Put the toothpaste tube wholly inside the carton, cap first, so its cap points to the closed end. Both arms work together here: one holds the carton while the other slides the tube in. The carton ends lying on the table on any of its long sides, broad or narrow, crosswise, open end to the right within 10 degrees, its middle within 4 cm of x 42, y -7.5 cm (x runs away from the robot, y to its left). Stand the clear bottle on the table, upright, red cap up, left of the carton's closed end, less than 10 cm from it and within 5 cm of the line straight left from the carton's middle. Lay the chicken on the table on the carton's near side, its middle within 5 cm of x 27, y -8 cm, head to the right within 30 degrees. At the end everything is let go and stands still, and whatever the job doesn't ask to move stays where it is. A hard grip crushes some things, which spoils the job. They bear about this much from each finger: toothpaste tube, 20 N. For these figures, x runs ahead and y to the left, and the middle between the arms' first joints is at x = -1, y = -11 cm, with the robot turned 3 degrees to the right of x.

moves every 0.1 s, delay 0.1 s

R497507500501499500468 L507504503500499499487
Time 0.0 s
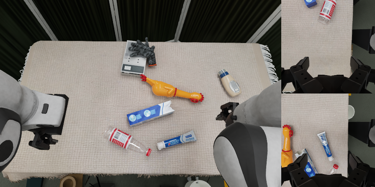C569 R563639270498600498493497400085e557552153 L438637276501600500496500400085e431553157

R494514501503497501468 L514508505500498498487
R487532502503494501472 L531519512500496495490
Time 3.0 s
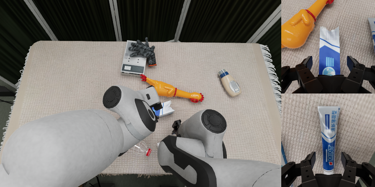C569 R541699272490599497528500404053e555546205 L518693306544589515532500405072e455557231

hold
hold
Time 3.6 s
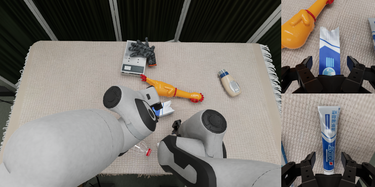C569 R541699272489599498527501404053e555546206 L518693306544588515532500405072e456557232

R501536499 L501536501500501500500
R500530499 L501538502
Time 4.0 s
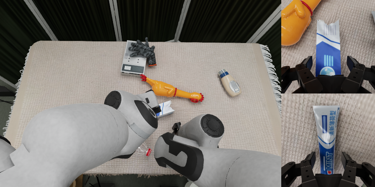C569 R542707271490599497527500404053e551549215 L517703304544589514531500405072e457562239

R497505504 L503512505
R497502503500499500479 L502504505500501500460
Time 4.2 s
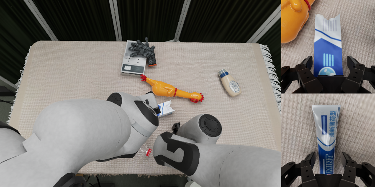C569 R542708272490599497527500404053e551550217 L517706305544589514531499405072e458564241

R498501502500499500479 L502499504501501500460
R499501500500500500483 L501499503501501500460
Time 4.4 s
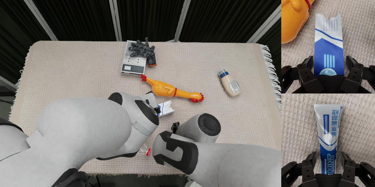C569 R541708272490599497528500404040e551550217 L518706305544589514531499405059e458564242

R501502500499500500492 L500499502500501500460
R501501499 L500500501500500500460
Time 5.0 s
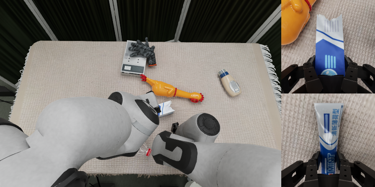C569 R541708272490599497528500404033e550550217 L518706306544588514531500405052e458564242

L469459490499508500490
R501494502499501500500 L445461480498514499490
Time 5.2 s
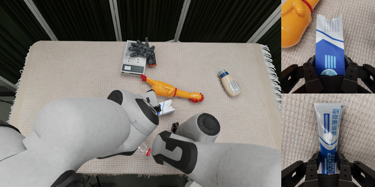C569 R541708272490599497528500404033e551550218 L517702308544588514526502404052e456562239

R502486505 L426465470497518499490
R503478524500507498500 L423477465497518499490
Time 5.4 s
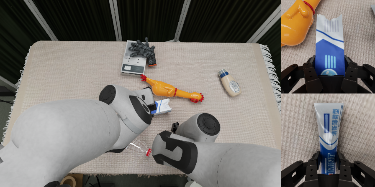C569 R541708272490599497528500404033e551550218 L511698307545588512521502402052e453559236

R504470541501513498500 L428486464497518500490
R504466558501519497500 L451495468497514500490
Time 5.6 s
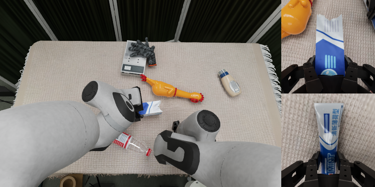C569 R543706277492600497525499403033e552550217 L496695305546589507510502401052e447554231

R503465566501521497500 L471501473497510499490
R498471558501519497500 L488501479498506499490
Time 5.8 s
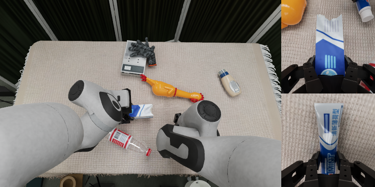C569 R543703284493600499518500402033e552550218 L491696303546589504506502400052e445553230

R492478548500516497500 L496499483498504499490
R483488528499511497500 L499497486498502499490
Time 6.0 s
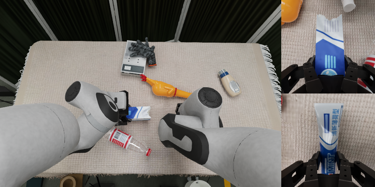C569 R544699293494600500509501400033e553550218 L489696301546589503503502400052e444553229

R476494514499507498500 L499496487498502499490
R479496504499504499500 L499496487498501499490
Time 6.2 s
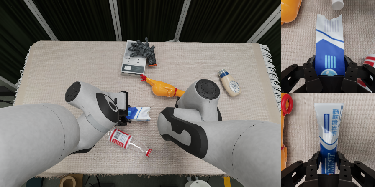C569 R542697299495600501504501400033e552551220 L489697301546589503503502400052e444553229

R483495500 L499496487497501499490
R489493499 L499496489
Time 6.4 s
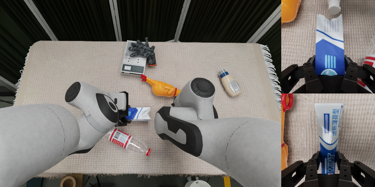C569 R540698299495600500503500400033e551551221 L489697300546589502502501400052e444553229

R492492500 L499496492
R493491500 L499496496
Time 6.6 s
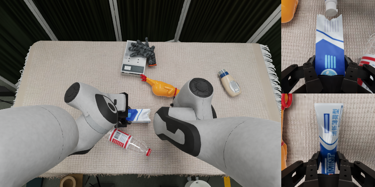C569 R540698299495600500503500400033e551551221 L489696299547588501502500400052e444552228

R493492500 L500498498
R494492500
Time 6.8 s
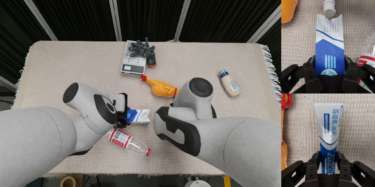C569 R539698299495600500502500400033e551551221 L489696298547588500501500400052e444552227

R496493499
R499494498
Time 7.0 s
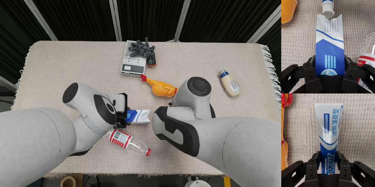C569 R537697299495600500502500400033e551551221 L489695298547588500501500400052e444552227

R501495498
R502497498 L500501502
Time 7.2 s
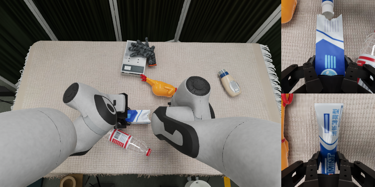C569 R537696299495600500501500400033e551551220 L489695298547589500502499400052e444552227

R502499498 L500501502
R501501497 L500501502
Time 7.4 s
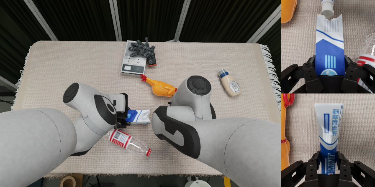C569 R538696299495600500501500400033e551551220 L489695298546589500502499400052e444552227

R501502497 L500501502
R500502497 L500501502
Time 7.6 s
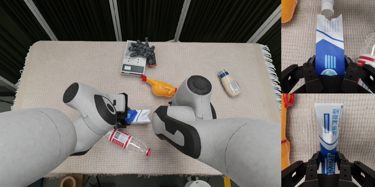C569 R538696299495600500501500400033e551551220 L489695298546589500502499400052e444552227

R500501498 L500501502
L500501502
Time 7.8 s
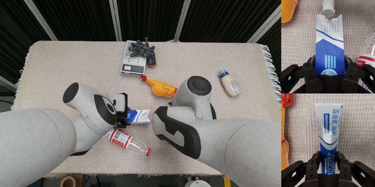C569 R538696299495600500501500400033e551551220 L489695298546589500502499400052e444552227

L501501501
L501501501
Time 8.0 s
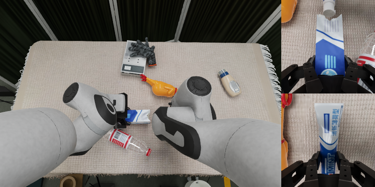C569 R538696298495600499501500400033e551551220 L489695298546589500502499400052e444552227

L501501501
R494499500500500498500 L501501501
R487498500 L501501501
R476498499 L501501502
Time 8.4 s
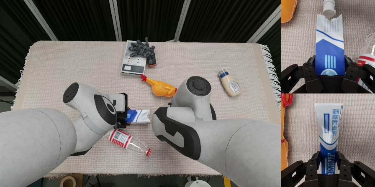C569 R537696298496600500502500400033e551550219 L489695298546589500502499400052e444552227

R467498499500501498500 L501501502
R461499500
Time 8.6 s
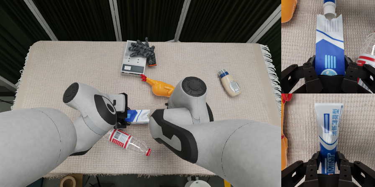C569 R533696298497600500502500400033e550550219 L489695298546589500502499400052e444552227

R456500501
R458500503
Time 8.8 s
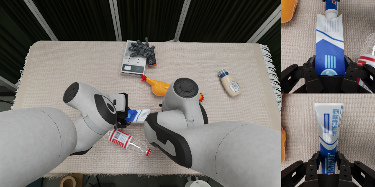C569 R527695297498600500502500400033e548550218 L489696298546589500502499400052e444552227

R462501505
R475502506
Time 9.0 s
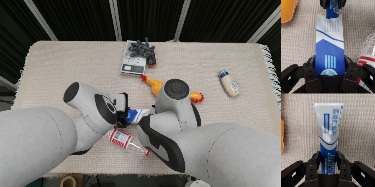C569 R521695296498600501502501400033e547550218 L489696298547589500502499400052e444552227

R486504507
R493505507498501500540
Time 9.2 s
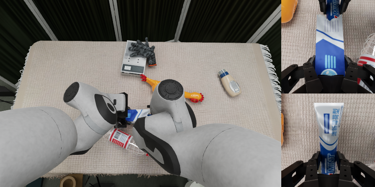C569 R518694296498600501502501400033e546551218 L489696298547589500502499400052e444552227

R496505507498501500540
R497505507498501500537
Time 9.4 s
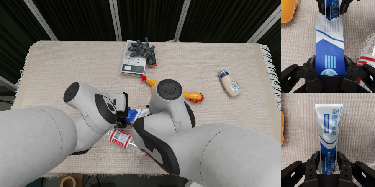C569 R518694297498600502502502400045e546551218 L489696298546589500502499400052e444552227

R497505506498501500528
R504506505498501500519
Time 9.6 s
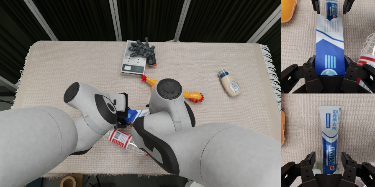C569 R518694297498600501502501400063e546551219 L489696298546589500502499400052e444552228

R512506504498501500510
R530507503499501501500
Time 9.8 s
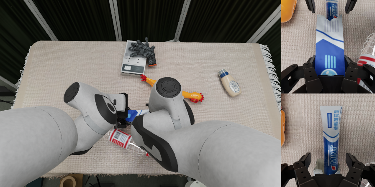C569 R518695298498600501501501400072e546551219 L489696298546589500502499400052e444552228

R545507502499500503500
R561511501500499509500
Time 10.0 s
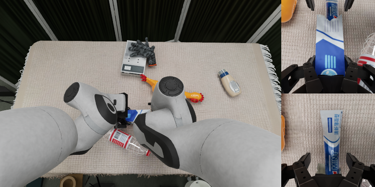C569 R522696298498600500500500400073e546551220 L489696298546589500502499400052e444552228

R571515499500498515500
R571518498501498518500
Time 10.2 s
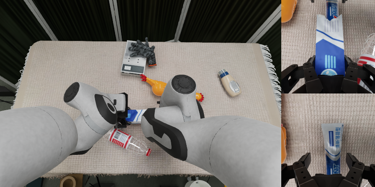C569 R533698299491600497499497400072e550552222 L489696298546589500502499400052e444552228

R566519499503497518500
R549516498503497514500
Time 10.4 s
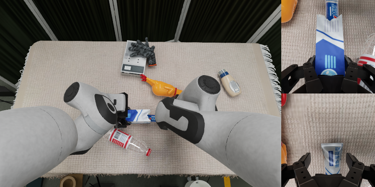C569 R542699299484599498499497400072e553552223 L489696298546589500502499400052e444552228

R534513498502497511500
R515508499502497512500
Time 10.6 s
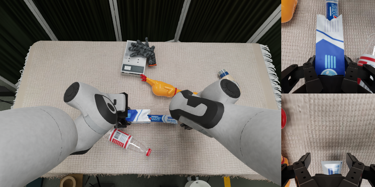C569 R552703298476597498499498400072e557553226 L489696298546589500502499400052e444552228

R503505502502497513500
R498504502502497513460
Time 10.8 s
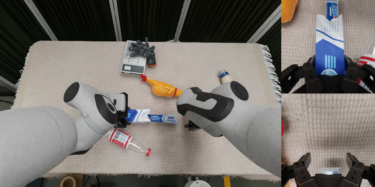C569 R553703298471596498500498400072e559554227 L489696298546589500502499400052e444552228

R498504502502498512460
R499503502502498509460
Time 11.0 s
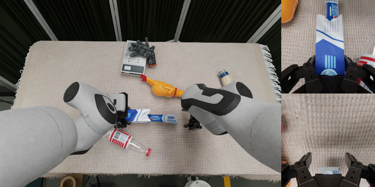C569 R553704298465594498500498400059e560554228 L489696298546589500502499400052e444552227

R500503502502499506460
R493502502502499503460
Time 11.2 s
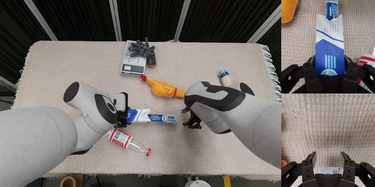C569 R553704298462593498500498400040e561555229 L489695298546589500502499400052e444552227

R485501501502499502460
R474498500502498502469
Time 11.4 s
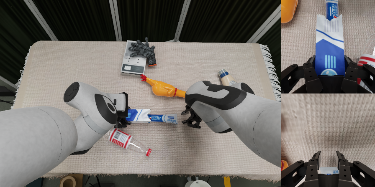C569 R552704298462592498500498400026e561555229 L489695298546589500502499400052e444552227

R467496500502499501478
R460492500502500501488
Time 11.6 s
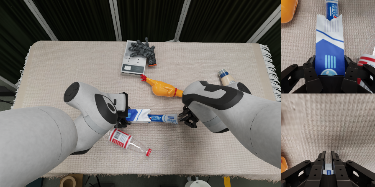C569 R548704298461592498502498400007e560555229 L489695298546589500502499400052e444552227

R455488499
R450484499 L503499498
